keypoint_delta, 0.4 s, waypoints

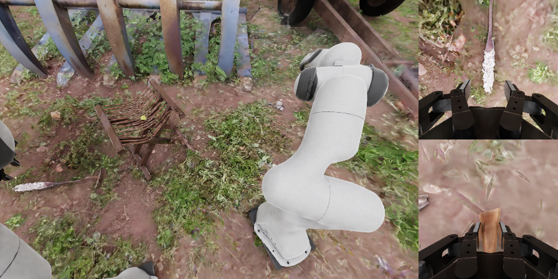R 595 747 823, -9 97 21, 89 -1 46, 25. L -773 622 268, -20 98 -3, 12 0 -99, 50. Camera 802, 0 83 55, 100 0 0

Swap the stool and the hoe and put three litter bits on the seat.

R445412478522501505477503483 L500500500501500496499500504
